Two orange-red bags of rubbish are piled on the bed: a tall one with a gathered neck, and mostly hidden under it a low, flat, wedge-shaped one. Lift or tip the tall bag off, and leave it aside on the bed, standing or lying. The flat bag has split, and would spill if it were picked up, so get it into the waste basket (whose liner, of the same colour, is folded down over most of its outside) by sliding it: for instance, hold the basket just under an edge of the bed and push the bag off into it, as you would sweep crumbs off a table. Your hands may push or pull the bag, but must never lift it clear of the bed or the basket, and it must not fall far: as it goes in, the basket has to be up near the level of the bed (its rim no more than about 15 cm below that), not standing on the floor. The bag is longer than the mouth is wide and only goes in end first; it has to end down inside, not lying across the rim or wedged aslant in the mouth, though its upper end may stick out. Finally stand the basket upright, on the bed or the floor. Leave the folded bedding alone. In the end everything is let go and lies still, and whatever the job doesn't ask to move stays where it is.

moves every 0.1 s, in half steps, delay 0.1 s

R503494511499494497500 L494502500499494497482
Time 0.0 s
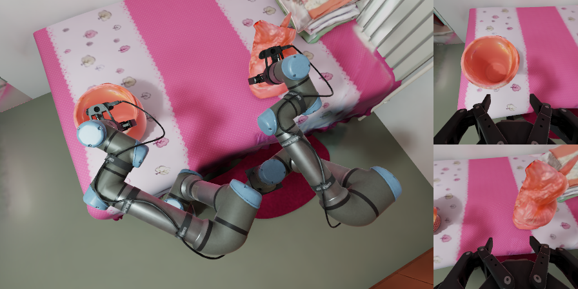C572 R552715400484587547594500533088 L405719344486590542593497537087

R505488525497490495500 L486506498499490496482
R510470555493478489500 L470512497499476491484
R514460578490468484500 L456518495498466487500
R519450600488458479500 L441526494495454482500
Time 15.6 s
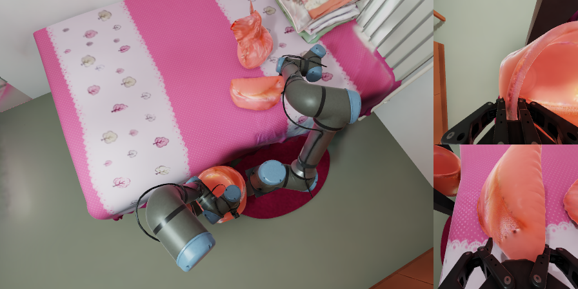C572 R596810443454588487472500596088 L524835264500598478452519586019

R414500467
R433500479499500502500
R453498483
R479498493
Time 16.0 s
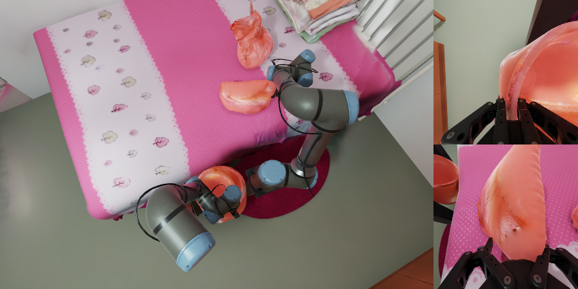C572 R582811437453587487474500597088 L524835264500598478452519586019

R488498498
hold
hold
R487498494499502502500
R474498488
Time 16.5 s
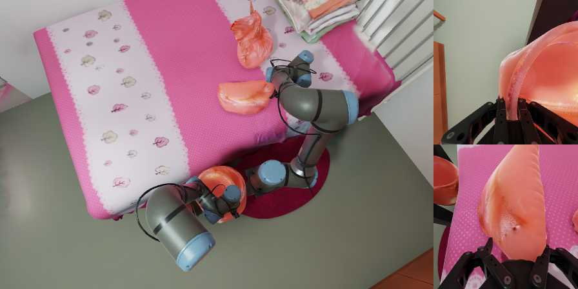C572 R580810436452587487474500597088 L524835264500598478452519586019

R447500469499508504500
R427500459499510504500
R407500455499508504500
R401498463501502504500
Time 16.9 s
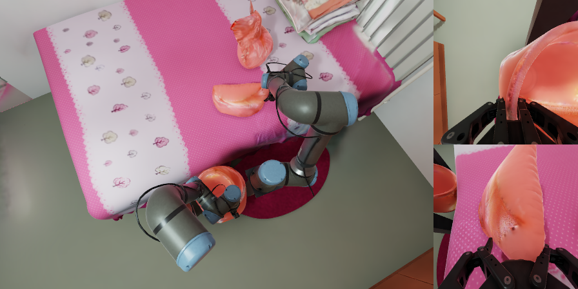C572 R570811431450586489479500598088 L524835264500598478452519586019

R397500466
R397500466499500504500
R397500466499500504500
R397498468498498506500
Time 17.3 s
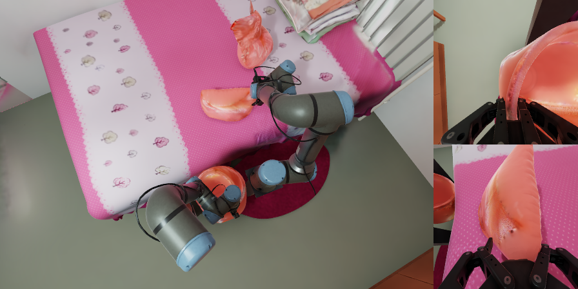C572 R551811424448585489479500598088 L524835264500598478452519586019

R406498492499482504500
R416500516499468504500
R423500531499458502500
R423502526499458502500
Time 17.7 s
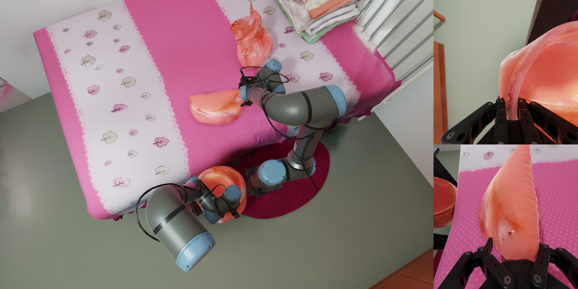C572 R534811424447583481467500594088 L524835264500598478452519586019

R420500521499456502500
R420502515499456502500
R420502509497458501500
R419504504497458501500
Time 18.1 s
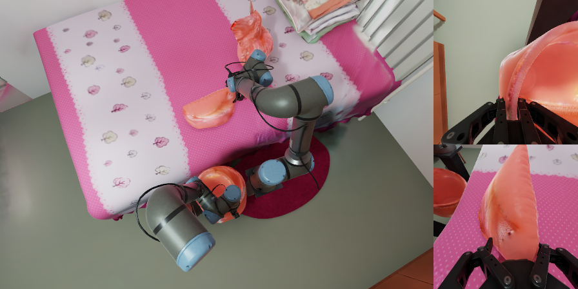C572 R520810427453582467442500582088 L524835264500598478452519586019

R419502498497458501500
R418502494497456501500
R420502488497458501500
R423502485497460501500
